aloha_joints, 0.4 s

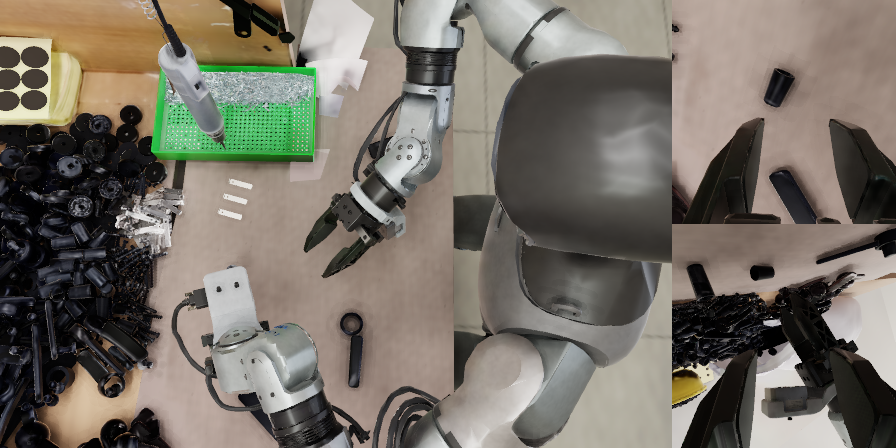R joints -87 -48 113 -32 -95 24 34, 220 57 109, 43 77 -47, -75 59 29, 38. L joints -61 64 -44 -17 -28 80 -39, 290 178 65, 24 -12 -96, -83 -54 -14, 38. Camera 167 162 756, 7 -23 -97, -95 -30 0
[-1.068, 1.117, -0.777, -0.304, -0.489, 1.399, -0.685, 0.47, -1.516, -0.830, 1.976, -0.554, -1.664, 0.425, 0.592, 0.47]

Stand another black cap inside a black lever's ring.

[-1.482, 0.905, -1.322, 0.019, -0.318, 1.354, -0.957, 0.48, -1.516, -0.830, 1.976, -0.554, -1.664, 0.425, 0.592, 0.48]
